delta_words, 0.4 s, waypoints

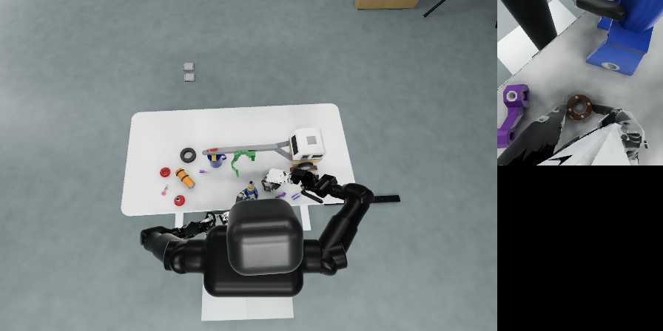R 111 1201 321, -33 87 -37, -75 -1 66, 30, tips -17 117 199, -17 165 214, -29 117 165, -49 121 160, -70 124 156. L 24 1129 290, 24 23 94, 97 3 -26, 32, tips 20 104 206, 21 167 209, 30 114 158, 51 119 153, 72 125 149. Camera 1207, 1 94 35, 100 -1 0

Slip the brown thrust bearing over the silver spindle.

R right 0 tipaway 0 close 30t500500500i500500500 L right 0 tipaway 0 close 32t500500500i500499500m500500500
